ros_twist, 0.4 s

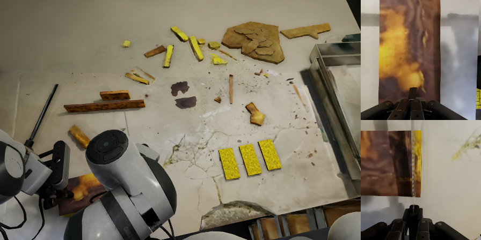R 245 117 70, -13 1 -99, 7 -100 -2, 17. L 308 324 57, -23 -19 -95, -97 -6 25, 0. Camera 147 21 772, 43 -8 -90, -19 -98 0

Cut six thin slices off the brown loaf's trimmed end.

right_twist: {linear: {x: 0.001, y: 0.000, z: -0.001}, angular: {x: 0.00, y: 0.00, z: 0.00}}
right_gripper: {position: 0.000}
left_twist: {linear: {x: 0.000, y: 0.000, z: 0.000}, angular: {x: 0.00, y: 0.00, z: 0.00}}
left_gripper: {position: 0.000}
